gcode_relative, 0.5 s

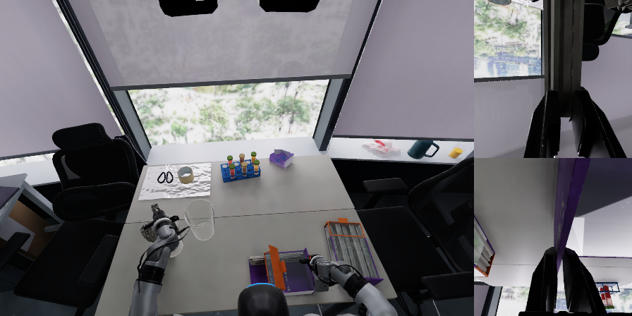R 256 -234 81, 46 2 -89, -3 100 1, 5. L 379 344 308, 80 47 -38, -51 86 0, 7. Camera -48 46 1020, 69 -1 -72, -4 -100 -3

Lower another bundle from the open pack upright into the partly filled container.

T1 G91 G1 X0.0 Y0.0 Z0.0 A0.0 B0.0 C0.0 S0.0
T2 G91 G1 X-1.9 Y7.9 Z-54.4 A-1.9 B-0.5 C0.4 S0.0
